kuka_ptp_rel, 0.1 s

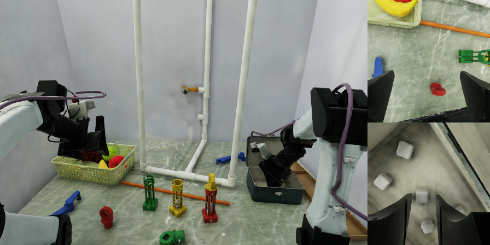R joints -12 100 58 -34 -24 -58, 332 -329 24, 31 36 -88, 76 -65 1, 30. L joints 10 48 55 -52 21 3, 226 290 213, 72 -22 -66, -10 -97 21, 89. Camera -321 -11 520, 94 3 -35, 3 -100 0

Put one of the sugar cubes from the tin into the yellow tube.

R: PTP_REL {A1 0.12, A2 -0.07, A3 -0.16, A4 0.38, A5 0.13, A6 0.37}
R: GRIP(30.0)
